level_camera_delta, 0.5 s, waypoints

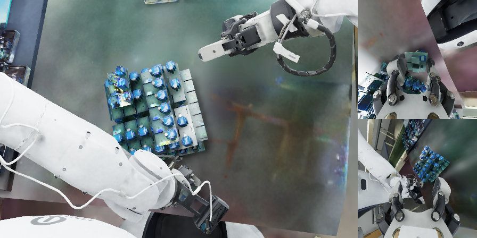R -33 525 265, -85 52 -1, 40 67 63, 83. L -135 817 60, 15 99 3, -62 12 -78, 48. Camera 843, -17 95 26, 98 17 0

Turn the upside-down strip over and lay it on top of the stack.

R485452512474509531499 L500482498499499500456
